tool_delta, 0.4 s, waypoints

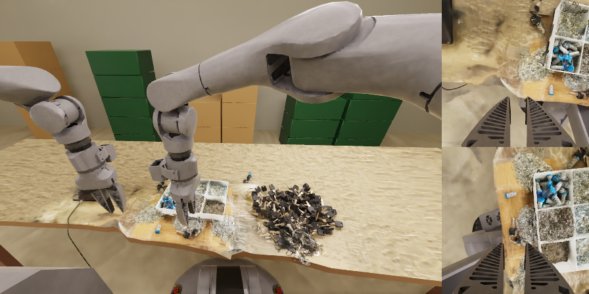R -107 488 387, 0 100 0, 27 0 96, 42. L -350 477 411, 11 99 0, 99 -11 1, 31. Base. Camera 590, 0 51 86, 100 0 0

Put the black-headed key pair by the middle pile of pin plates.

done
